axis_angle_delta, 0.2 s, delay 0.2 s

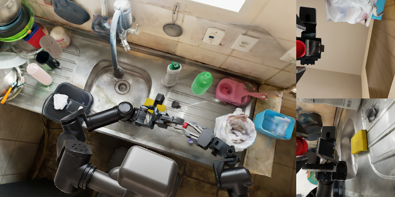R 320 -100 186, 24 91 -35, -97 26 0, 28. L 324 -78 180, 10 -94 32, 9 33 94, 56. Camera 124 5 1201, 24 10 -96, 38 -93 -1

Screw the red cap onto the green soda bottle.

right position: -0.1 -0.5 0.2; gripper: 0.0
left position: 0.0 1.1 -0.5; rotation: 0.89 -0.45 0.02 0.5; gripper: 5.9
